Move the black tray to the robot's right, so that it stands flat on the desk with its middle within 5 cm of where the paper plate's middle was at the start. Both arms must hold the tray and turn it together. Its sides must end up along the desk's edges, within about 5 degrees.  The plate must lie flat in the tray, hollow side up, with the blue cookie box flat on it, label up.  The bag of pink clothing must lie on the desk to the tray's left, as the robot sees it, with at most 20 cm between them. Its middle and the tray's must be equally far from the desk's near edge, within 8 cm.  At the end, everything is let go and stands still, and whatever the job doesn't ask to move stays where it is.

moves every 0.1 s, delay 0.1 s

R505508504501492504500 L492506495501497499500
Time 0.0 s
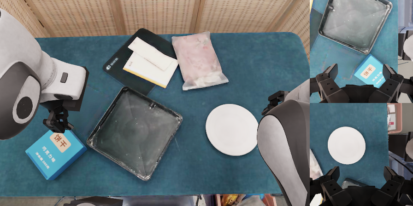C569 R567638282499600499488499401085e553553166 L442638297502600497489497401085e429553182

R511517508502484507500 L484511491501493499500
R521533516504470514489 L469522482502486498500
R527548522504460520489 L456532474504481497500
R530558527503454523481 L445540466506477496500
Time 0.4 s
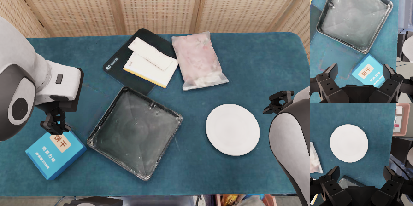C569 R571641284492600502507502400079e556552168 L438641296504600496496496400085e430553180

R522549523501465518491 L457531470506482498500
R522547526501465517492 L456533467506481498500
R515533524501474512500 L473521477505487500500
R517534527502469514492 L464527475506483499500
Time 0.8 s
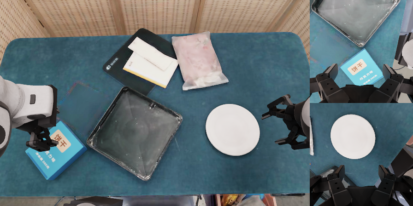C569 R579654288472596498543511410066e565547183 L425651288509600500515498401085e433558173

R516528523502475511492 L474520482505488500500
R521535523503469514493 L463528476505483499500
R518530518501474511500 L473521482504488500500
R520534520505472514492 L463528476504484498500
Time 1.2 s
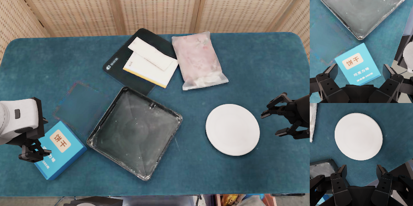C569 R584662293462592494564522427058e568545200 L416657282511599504529501404085e437561168

R518531519506477513492 L473521482503488499500
R522536520511474516492 L464529476503484497500
R520532517510478514500 L476522483503488498500e419558448
R525538520513473517492 L469529479504483496500e419574439
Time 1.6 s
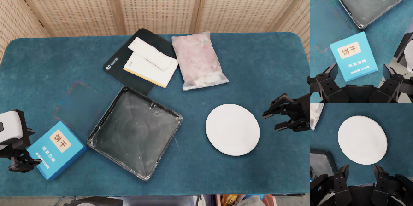C569 R589670298451587492576538447050e568547219 L405663276511599505541500409085e436564165

R521532516510478514492 L486522487506488495500e431571444
R527541521514472519493 L482527483507484492500e466557455
R531548525517467523493 L475528479507482492500
R534554529521462527493 L465531474505479494500
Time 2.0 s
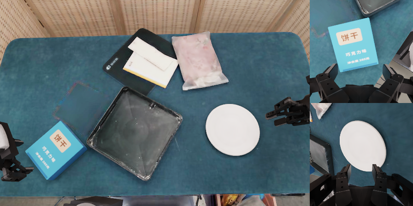C569 R595678302440580490579556475042e569554238 L395671271515598510554501416085e420575155

R533553527518466524490 L465528475503481496500
R528549524515472521500 L469524479501484498500
R516534519509482514500 L479518486499491499500
R506517515505490509500 L487513491498496501500e498489508
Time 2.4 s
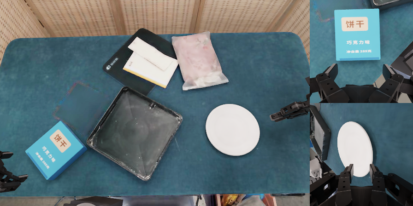C569 R604692307429568482568573510032e579570258 L387677265519596519568501427085e424580150

R500504511503496505500 L491510495497499502500e495489508
R498496508502498504500 L494508497497500502500
R498495505502500504500 L495507498498500502500
R498496503502500503500 L495507498498500502500
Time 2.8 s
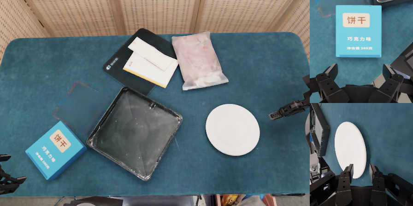C569 R605695310428566478564575516032e582577262 L385678263519596519570500429085e425580151

R499499502502500503500 L496507498
L498505499
L499503500
R500502500
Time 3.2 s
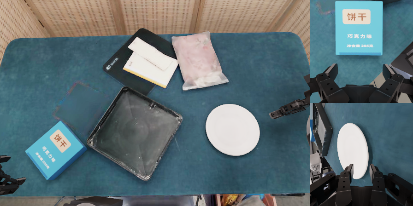C569 R605694310426564480562576517032e582577262 L384680263517597517570500429085e424578152

R500502501
R499502501
R500502501
R500502500
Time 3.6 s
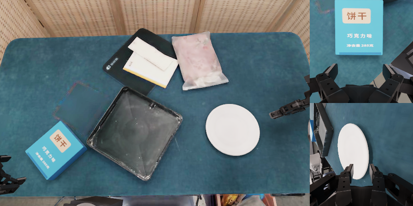C569 R605694310426564480562577518032e583577262 L384680263517597517570500428085e423577153

R501502500
hold
hold
hold
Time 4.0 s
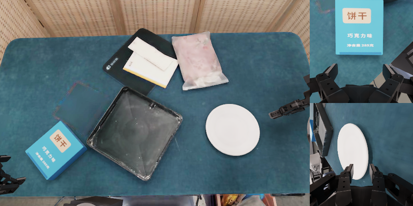C569 R605694310426564480562577517032e583577262 L384680263517597517570500429085e423577153

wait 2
R495507499 L501510500
R491516499 L500521501
R486523498 L500539503
R483529498 L502554503499501499500
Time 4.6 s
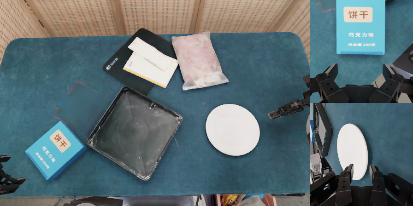C569 R604695311426563479561577517032e583578263 L383682263516597519570502429085e421577154

R484529498 L503560500497502499500
R486526497 L501561496494502500500
R488519497 L496552493493502502500e442471561
R488514497 L491543493494501503500e450481552
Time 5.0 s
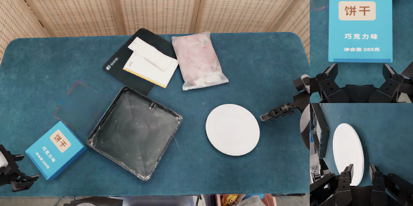C569 R600703310425562479560578516032e583581265 L386698265520596522570502429085e407571163

R485508496 L491532495495501503500
R481505495501500497500 L493524497497500502500
R477503493501500497500 L494514497
R475501492501500497500 L495507497
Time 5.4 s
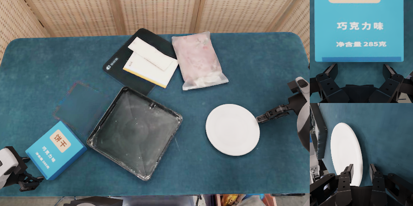C569 R597706310425562478560578516032e582582266 L385708265519597518569500428085e395569173

R480498493501500497500 L496502497e499498503
R484497493501501497500 L497501497e501498501
R500500500500500500500 L500500500500500500500
L500500500
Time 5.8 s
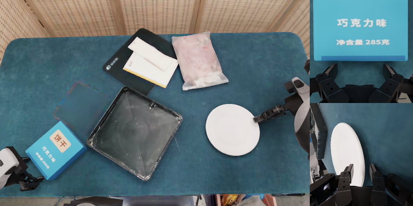C569 R595706310425562478560578516032e581581266 L384709265518597517569500428085e393569174

hold
hold
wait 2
R496499498500500499484 L500500499
R493499496500500498484 L500501498499500500500
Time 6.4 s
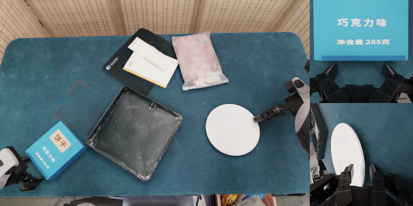C569 R595706310425562478560578516032e581581266 L384709265518597517570500428085e393569174

R490498494 L500501498
R487497492501501497514 L500501498
R489496492501501497516 L500500498
R490495493501501496515 Le501503496
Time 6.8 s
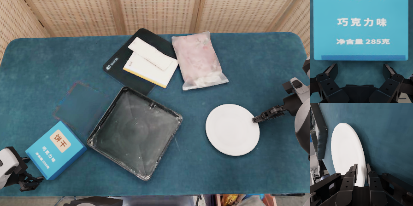C569 R593707309424562478559579516022e581581266 L384709264518597517570500428085e393569174

R493494495501501496500 Le501503496
R494495495501501496500
R495495495501501497468
R495496495501501497468
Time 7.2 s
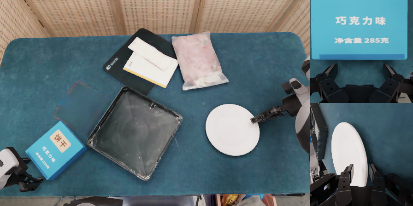C569 R592706309425562479560578517031e580580265 L384709264518597516570499428085e393569174

R495497495501500498469
R496497496500500498483 L500499502
R498498497500500499492 L500499502
R501501498500500499492 L500499502
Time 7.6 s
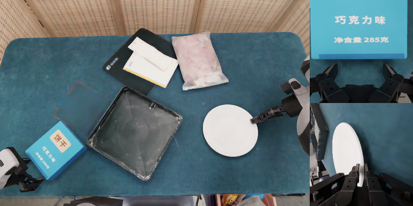C569 R591705308426564480561577517008e579577264 L383709263518597516569499428085e393569174

R502503499499500499492 L500499502
R502504499 L501499502
R502504500 L501499502
R502504500 L501500502
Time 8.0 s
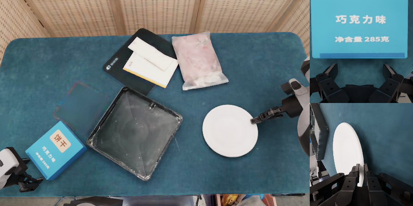C569 R591704308426564480562577517008e579576263 L383709263517597516569499428085e393569174

R502504500 L501500502
R502504500
R502504500
R502504500
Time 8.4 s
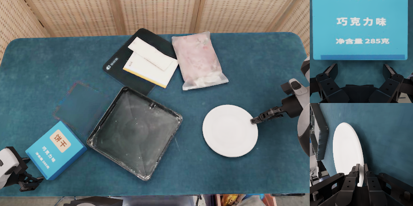C569 R591704308426564480562577517008e579576263 L384709264518597517570500428085e393570173

R502504500
R502504500
R502503500
R502503501
R502502501
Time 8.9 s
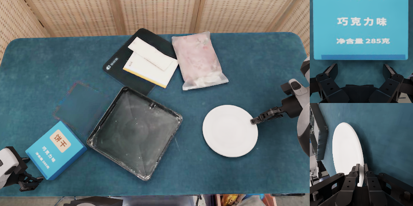C569 R591705308426564480562577517008e579576263 L383709264518597517570500428085e393570173

R502502501
R502501501
hold
hold
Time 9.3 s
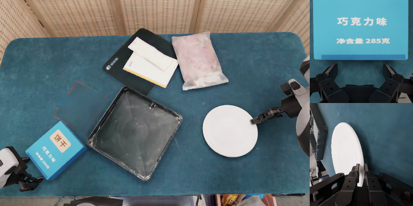C569 R591705308426564479562577516008e579577264 L383709264518597517570500428085e393570173

hold
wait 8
R499489499
R499478499
R500462499499500504492
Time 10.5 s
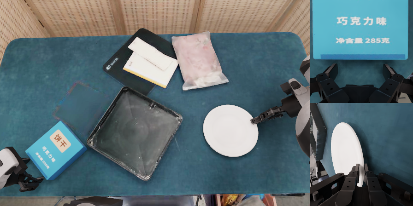C569 R592705308427565479562576517008e579577264 L383709264518597517570499428085e393570173

R500446499498501508492
R499427499497501515492
R501415500496502519493
R485418500496502519494
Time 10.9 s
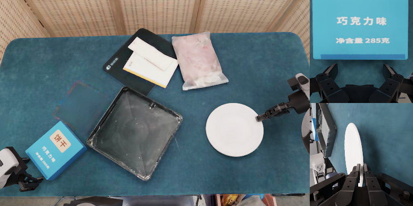C569 R592694308423559476557581516005e580575261 L383709264518597517570499428085e393570173

R468426499496502517500
R437448498498502513500
R413465497499501509500
R396476495500502506496
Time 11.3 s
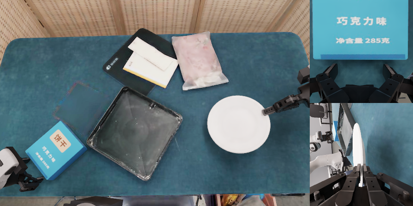C569 R587678309416548475546588512004e581571257 L383709264518597517570499428085e393570173

R389482494501503504496
R388483493501504504496
R391482491501505504496
R395481491501505504496
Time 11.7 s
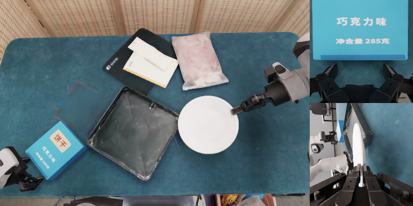C569 R559677309416546472544589513004e572564253 L384709264518597516569499428085e393570173

R398482490501506503496
R400482490501506503496
R400482490501505503496
R403483489500505503496
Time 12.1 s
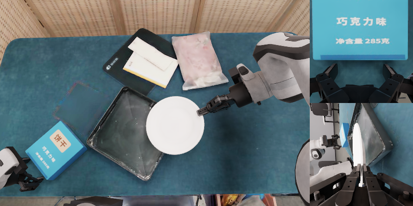C569 R530677308415546473544589513004e563559248 L384709264518597516570499428085e393570173

R406484489500505502496
R422493490501505498496
R438501490502504493496
R460515491504504485496
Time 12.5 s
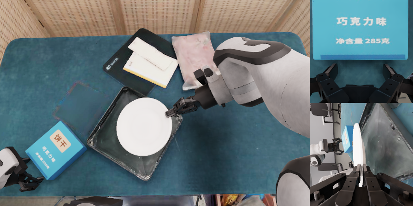C569 R505677307416548473546588514004e555557245 L383709264518597516570499428085e393570173

R476524492506505479496
R488525492506505482496
R495523490504504486496
R501520489502503491496
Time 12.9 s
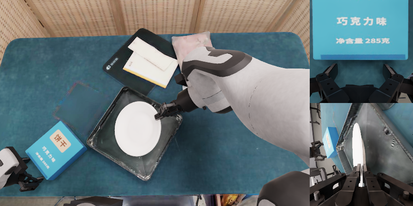C569 R497688308428565478562576519004e550556244 L383709264518597516570499428085e393570173

R505522491501503494496
R505524491500503496495
R504527492500502498495
R503526493
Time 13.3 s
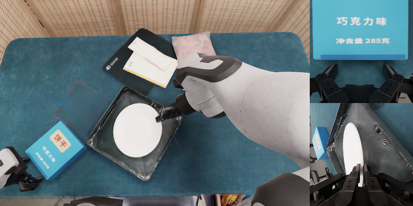C569 R499693307432571481568571519006e548557244 L383709264518597516570499428085e393570173

R501524493
R499518494500501501516
R497513495500502501515
R496509495500502502515
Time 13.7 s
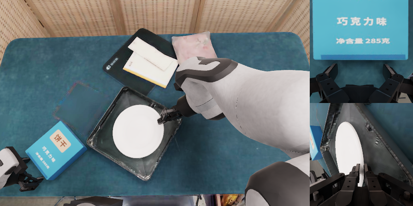C569 R501698307433572480569570519009e548558247 L383709264518597517570500428085e393570173

R495507495500501502510
R493502495500501503500
R493499497501502503500
R493497499501502503500
